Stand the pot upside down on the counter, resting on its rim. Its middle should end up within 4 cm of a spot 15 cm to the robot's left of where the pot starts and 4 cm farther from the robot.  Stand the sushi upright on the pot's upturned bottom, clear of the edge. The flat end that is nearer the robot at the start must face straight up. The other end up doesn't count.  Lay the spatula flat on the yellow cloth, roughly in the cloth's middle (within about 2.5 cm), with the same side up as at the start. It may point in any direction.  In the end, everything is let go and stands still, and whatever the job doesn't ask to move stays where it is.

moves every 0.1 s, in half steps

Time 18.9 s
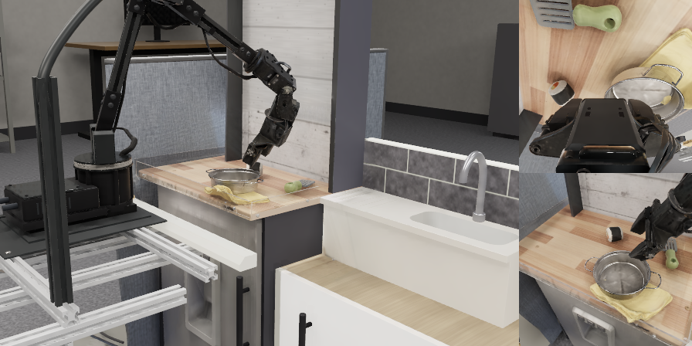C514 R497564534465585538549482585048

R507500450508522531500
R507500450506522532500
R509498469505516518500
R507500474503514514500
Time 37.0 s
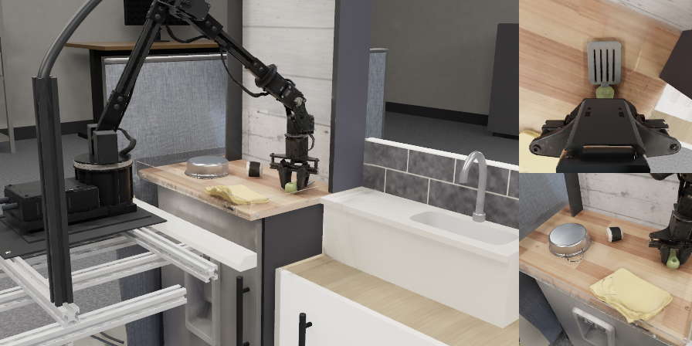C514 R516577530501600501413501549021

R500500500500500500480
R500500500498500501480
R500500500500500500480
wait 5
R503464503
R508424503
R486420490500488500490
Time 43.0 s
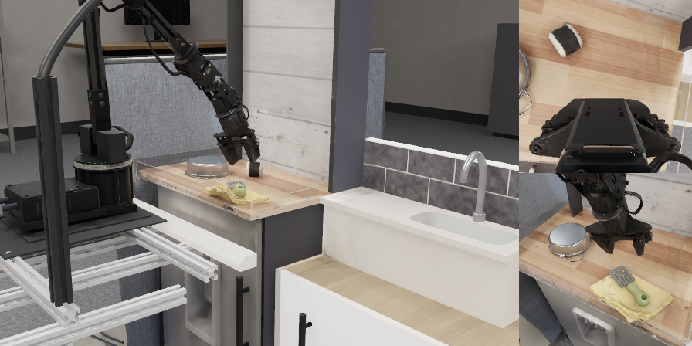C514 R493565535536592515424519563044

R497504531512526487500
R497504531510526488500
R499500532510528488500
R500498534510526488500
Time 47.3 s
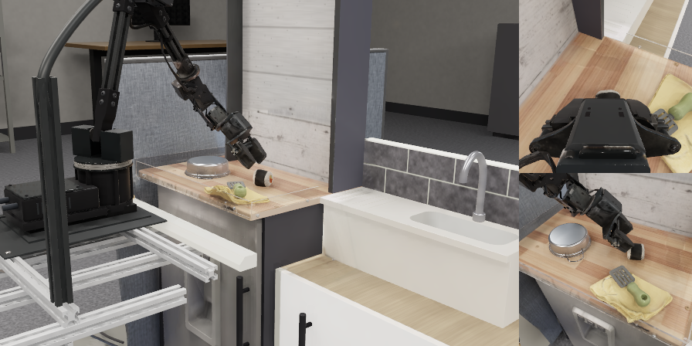C514 R500567542566570471541500591044

R504498488
R503498490
R502498493
R502498495
R502498493
R502498495
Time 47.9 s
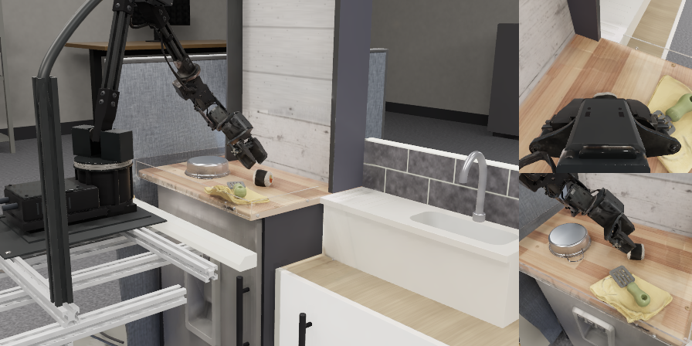C514 R500567541565570470542500591044

hold
hold
hold
R502514499
R506528498
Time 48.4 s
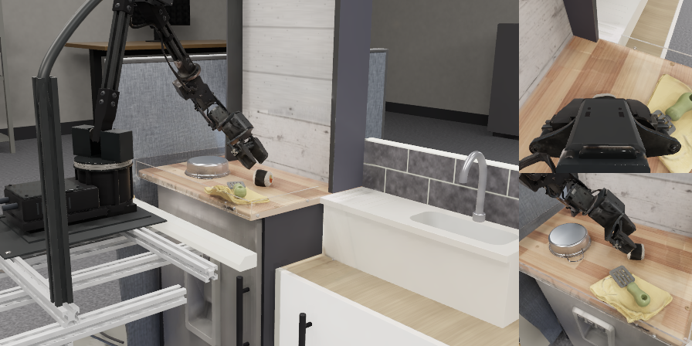C514 R500567541565569469545498589044

R506532498
R504528499
R502522499
R503520501
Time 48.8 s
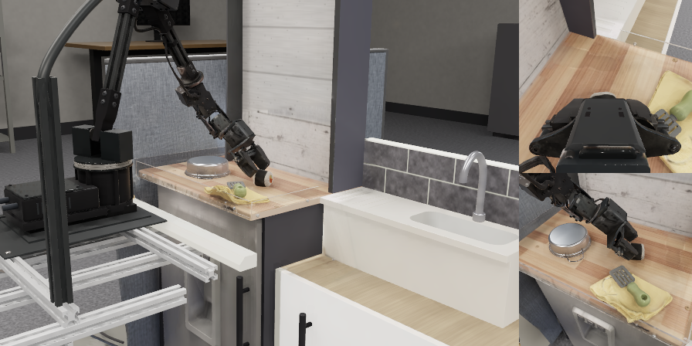C514 R501571540565569469545498589044

R504520499
R504520499
R504522499
R502518499
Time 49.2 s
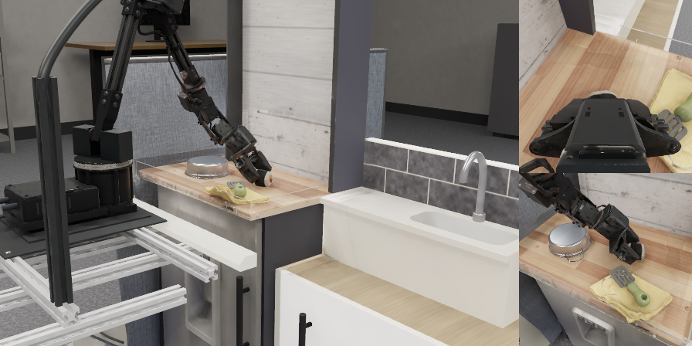C514 R502574540565569469545498589044

R500512500
R501506502
R501506502
R501506502
R499506503
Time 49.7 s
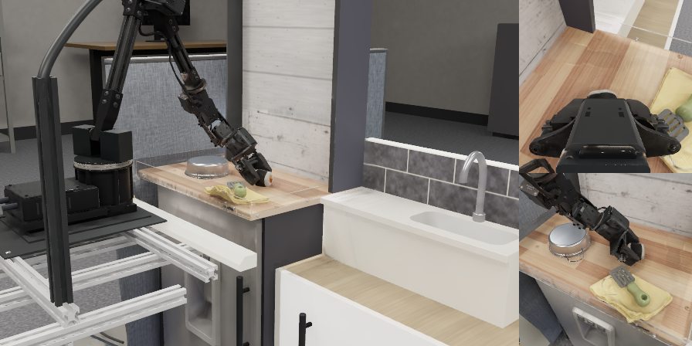C514 R502575539565569469545498589044

R499504503
hold
hold
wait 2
R500502500500500500469
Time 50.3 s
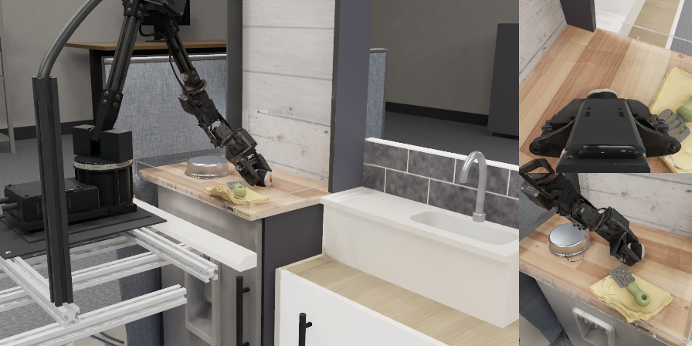C514 R502575540565569469544499590037

R500500500500500500469
R500500500500500500482
R500500500500500500487
R500500500500500500487
R500500500500500500487
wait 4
R498480507505500509490
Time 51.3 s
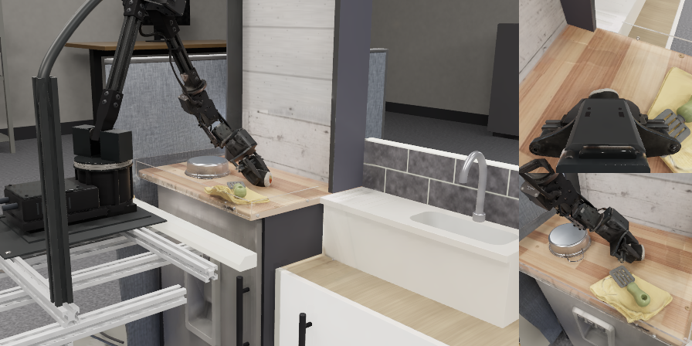C514 R502575540564570469544500590027

R496462512509500518490
R493446515516502526490
R494436519520502529490
R493444522523504527490
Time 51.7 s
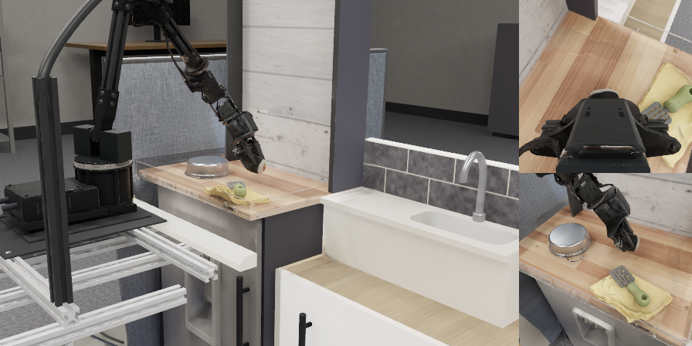C514 R499569541549583474543503590027

R487456516521504528490
R481470518518502531490
R482476520518502530490
R479484523518502530490
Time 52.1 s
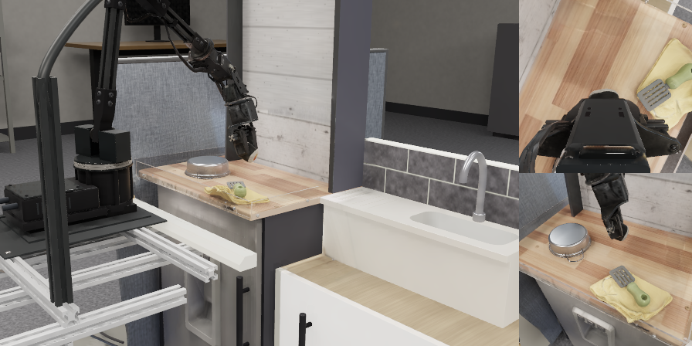C514 R494564547525596488543500590027

R476492522517500532490
R476498522517500532490
R478500521517502532490
R476498522517500534490
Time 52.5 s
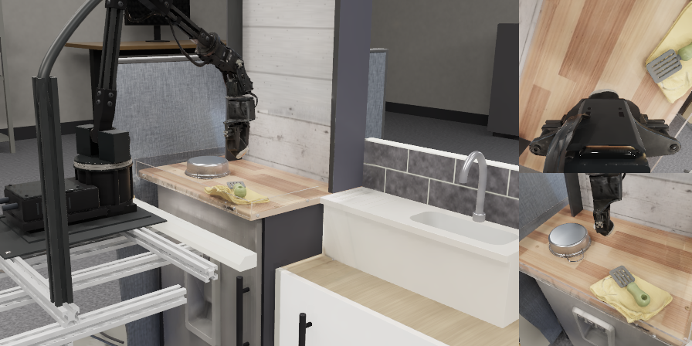C514 R488562552503600501543498590027

R476498522515500535490
R476498520515502535490
R476498522515500535490
R476498522515500535490
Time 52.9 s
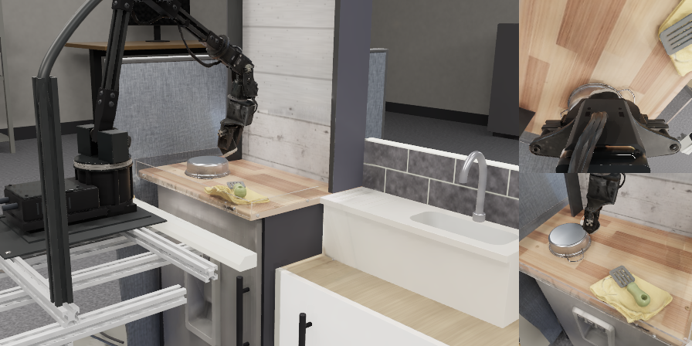C514 R483562556481597511543498590027

R477498524515500535490
R476498522515500535490
R477498524517500534490
R476496522517500534490
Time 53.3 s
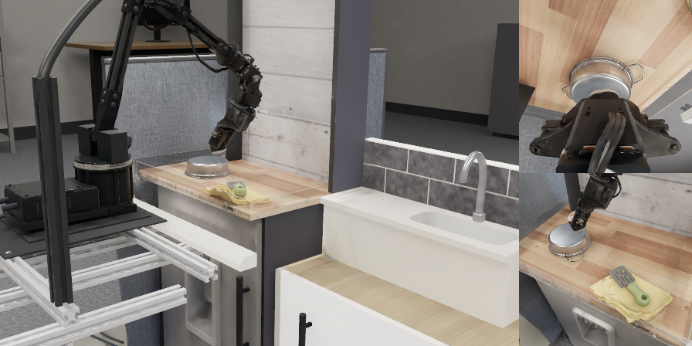C514 R477562561455586523543499590027

R475496524517498534490
R478502521515498533490
R483506517513498527490
R489506511510500520490
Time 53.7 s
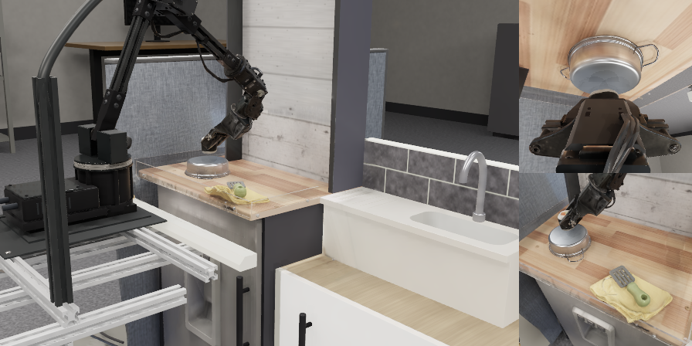C514 R472563565438572530543499590027

R495508504507500512490
R501510502505500509490
R501510502505500507490
R501510502505500507490
